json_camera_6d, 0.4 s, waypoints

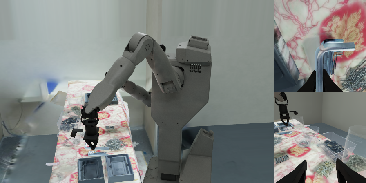R -238 -8 2082, -46 33 -83, -89 -16 43, 44. L -228 285 1561, 1 88 48, 3 -48 88, 10. Base. Head 22 56. Camera 866, 0 -94 -34
{"right": {"position": [-0.238, -0.008, 2.082], "rotation": [-0.011, -0.929, -0.369, -0.890, -0.159, 0.427], "gripper": 0.044}, "left": {"position": [-0.228, 0.285, 1.561], "rotation": [-1.000, -0.006, 0.031, 0.030, -0.475, 0.879], "gripper": 0.010}, "base": [0.000, 0.000, 0.000], "head": [0.380, 0.984]}

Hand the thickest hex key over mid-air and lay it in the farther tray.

{"right": {"position": [-0.228, -0.005, 2.075], "rotation": [-0.014, -0.930, -0.367, -0.913, -0.138, 0.385], "gripper": 0.045}, "left": {"position": [-0.221, 0.197, 1.603], "rotation": [-0.922, -0.359, 0.142, 0.325, -0.522, 0.789], "gripper": 0.005}, "base": [0.000, 0.000, 0.000], "head": [0.380, 0.984]}
